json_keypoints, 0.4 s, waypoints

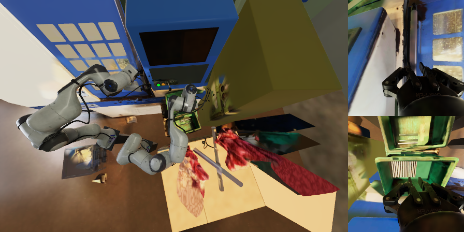R 533 -514 298, 14 8 -99, -48 88 0, 29. L 598 -107 491, 78 7 -63, -14 99 -7, 35. Camera 173 -532 1161, 23 7 -97, 30 -95 0
{"right": {"points": [515.5, -522.6, 416.4, 544.6, -535.2, 298.1, 520.9, -491.9, 297.9]}, "left": {"points": [504.9, -115.2, 566.0, 594.1, -79.6, 488.8, 602.1, -134.3, 492.8]}}

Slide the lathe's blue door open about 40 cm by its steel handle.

{"right": {"points": [516.7, -523.4, 417.0, 544.5, -536.2, 298.4, 520.9, -492.9, 298.4]}, "left": {"points": [510.0, -116.8, 566.3, 599.1, -87.5, 488.0, 605.3, -133.4, 491.6]}}
